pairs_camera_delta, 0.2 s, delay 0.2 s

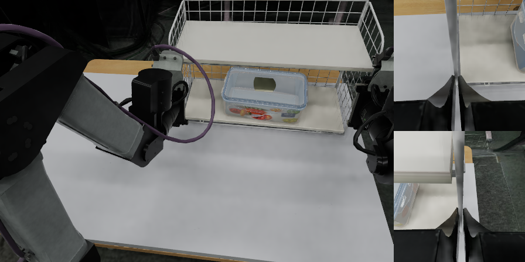R 343 -62 635, 16 -58 80, 99 7 -15, 4. L -47 -65 704, 18 -50 85, 98 9 -15, 4. Camera 563, -6 -65 -76

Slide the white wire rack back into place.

R: position x=+0 y=+9 z=+4 rotation rx=-1.6 ry=-0.3 rz=+0.4 grip=-4 | L: position x=+0 y=-17 z=-6 rotation rx=+3.1 ry=+0.2 rz=-1.0 grip=-4
